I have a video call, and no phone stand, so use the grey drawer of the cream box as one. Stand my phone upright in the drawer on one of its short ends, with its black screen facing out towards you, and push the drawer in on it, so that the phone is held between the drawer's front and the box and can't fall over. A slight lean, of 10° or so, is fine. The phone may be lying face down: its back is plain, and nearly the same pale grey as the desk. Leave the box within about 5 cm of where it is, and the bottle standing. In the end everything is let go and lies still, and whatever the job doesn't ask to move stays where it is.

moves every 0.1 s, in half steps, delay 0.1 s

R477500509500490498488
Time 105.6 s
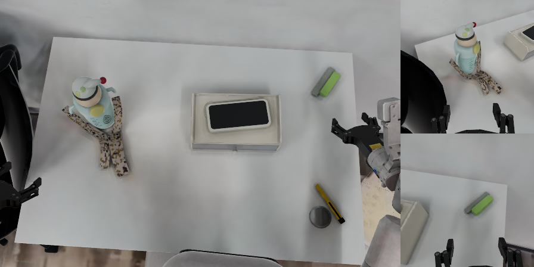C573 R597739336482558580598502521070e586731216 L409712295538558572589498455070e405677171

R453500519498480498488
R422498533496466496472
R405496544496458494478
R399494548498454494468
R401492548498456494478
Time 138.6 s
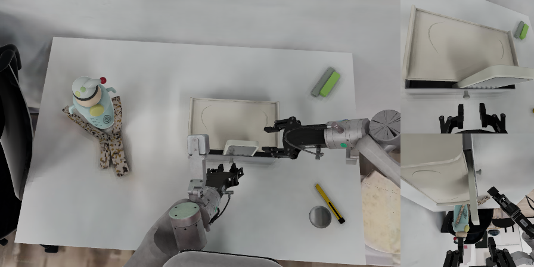C573 R541719317423563513483500401039e635666242 L520749307535570562592460493026e447738218

done
